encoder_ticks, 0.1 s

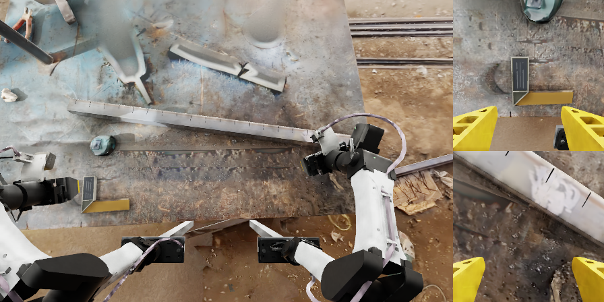R joints -22 88 62 -50 -12 -45, 304 -314 91, 30 10 -95, 41 -91 3, 84. L joints 55 91 81 -77 13 49, 195 450 158, 22 -7 -97, 9 -99 9, 64. Camera 158 1 804, 22 -2 -98, 1 -100 2
1795,3048,2748,1480,1914,1540,84,2675,3082,2972,1178,2195,2608,64

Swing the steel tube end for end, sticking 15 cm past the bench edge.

1862,3029,2741,1497,1903,1556,84,2691,3049,3022,1156,2280,2621,65
